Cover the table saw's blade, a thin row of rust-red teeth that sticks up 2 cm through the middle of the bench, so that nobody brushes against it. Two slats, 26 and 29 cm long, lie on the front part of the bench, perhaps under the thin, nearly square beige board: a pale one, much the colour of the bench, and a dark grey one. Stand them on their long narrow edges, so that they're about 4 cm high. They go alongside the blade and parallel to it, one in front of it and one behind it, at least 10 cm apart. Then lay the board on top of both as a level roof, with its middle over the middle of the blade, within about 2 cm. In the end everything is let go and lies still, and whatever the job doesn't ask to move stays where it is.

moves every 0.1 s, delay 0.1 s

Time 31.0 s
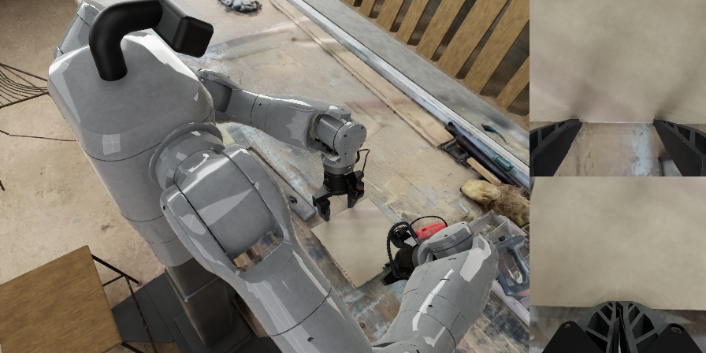C553 R576708339481593532585499553000e536626264 L552708377514597479415501448070e469645420

R491500509502499502500 L503494488497502499500
R493501506 L502497491498501499500
R496502504501500501500 L501499495
R498502501 L500500498499500500500
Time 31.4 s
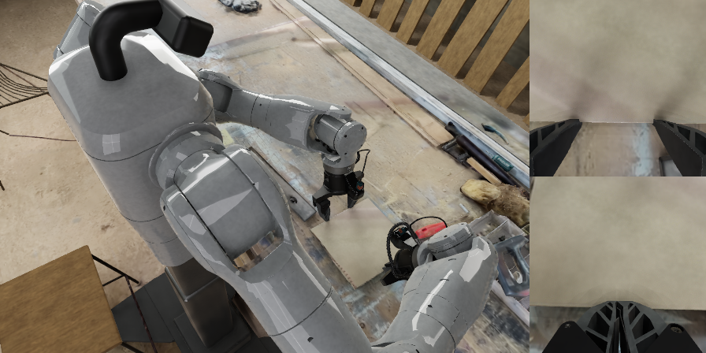C553 R576709338481593532585499553000e536626264 L552709377514597479415501448070e469646420

R501501498500501500500 L498500502
R503495495499501500540 L495493506497500499485
R505489492499500500540 L494487509494500497485
R506474492500500500540 L494473511488499493491
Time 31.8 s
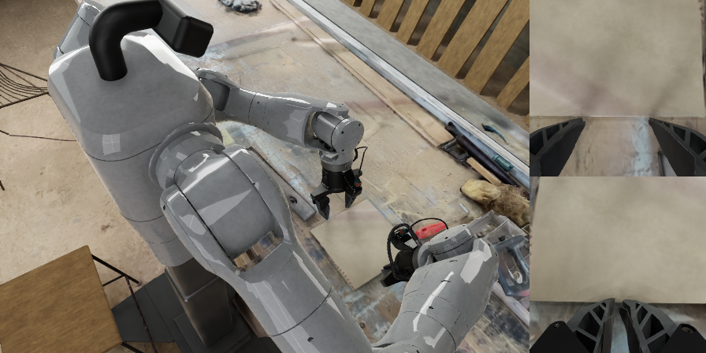C553 R576708337480593532585500552030e536624263 L550707379515596475415500448056e465646423

R505463494500500500540 L493463511484499490500
R500461497500500500526 L495461517482496491500
R493463501501500500512 L496464519481494493500e470502516
R476475510502501500500 L498473526481490498500e477500514
